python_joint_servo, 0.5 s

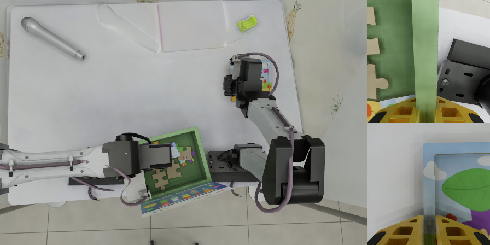R joints 1 75 24 -8 1 -1, 282 -227 30, 54 0 -84, 2 -100 1, 9. L joints -86 60 43 -76 8 80, -11 104 101, -13 6 -99, -25 96 9, 7. Camera -1 7 859, 16 -7 -98, -2 -100 7
right.servo_j([0.012, 1.301, 0.428, -0.135, 0.018, -0.015])
right.gripper.move(0.009)
left.servo_j([-1.498, 1.051, 0.742, -1.335, 0.134, 1.389])
left.gripper.move(0.007)

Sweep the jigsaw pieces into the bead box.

right.servo_j([0.003, 1.320, 0.392, -0.135, 0.021, -0.011])
right.gripper.move(0.028)
left.servo_j([-0.736, 1.222, 0.856, -1.286, 0.198, 1.919])
left.gripper.move(0.000)
